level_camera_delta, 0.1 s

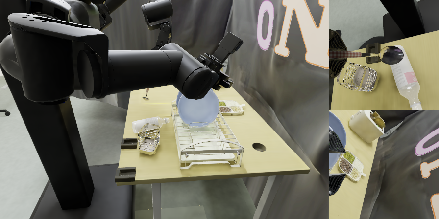R 223 263 674, 51 36 78, 68 38 -62, 32. L -71 345 825, -30 89 -34, 95 29 -11, 13. Camera 614, 0 50 87, 100 0 0

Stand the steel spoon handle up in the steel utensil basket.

R500500500500500500501 L501501473493502499487
